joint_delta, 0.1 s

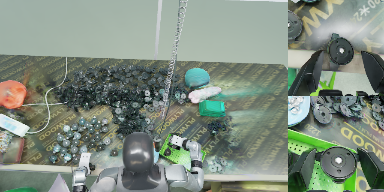R joints -9 -33 -10 10 -5 -20 65, 258 -180 49, 48 68 -55, 87 -36 32, 60. L joints 34 41 38 -39 -37 67 -19, 108 307 28, 41 1 -91, -6 -100 -3, 55. Camera -143 1 1114, 57 -2 -82, -2 -100 1

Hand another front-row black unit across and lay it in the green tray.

R492512511539483468483459 L484495450541531457510501
